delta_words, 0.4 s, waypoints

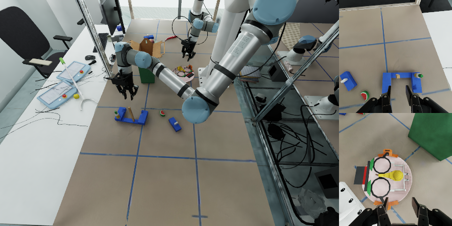R 159 852 1198, -24 96 -14, -68 -7 73, 61. L -255 727 614, -6 95 -31, -98 0 18, 39. Camera 996, 1 83 57, 100 -1 0

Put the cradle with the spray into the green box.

R right 83 down 22 away 7 tipnear 8 ccw 1 tipleft 3 close 1 L right 0 tipaway 0 close 1
